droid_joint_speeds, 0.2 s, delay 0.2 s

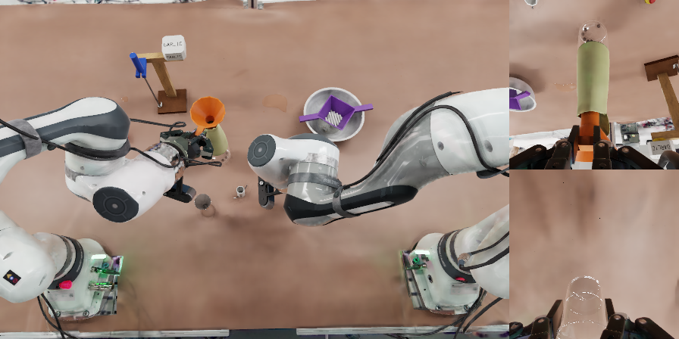R joints 44 11 26 -131 -13 117 -13, 165 -153 122, -3 -44 -90, 100 2 -4, 46. L joints -38 -30 -22 -161 59 160 87, 283 148 290, 67 -25 -70, 34 94 -1, 16. Camera -82 9 1055, 33 0 -94, -1 -100 -1

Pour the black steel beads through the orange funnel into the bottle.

[0.03, 0.18, -0.05, 0.03, -0.10, 0.10, 0.08, 0.92, 0.00, 0.00, 0.00, 0.00, 0.00, 0.00, 0.00, 1.00]
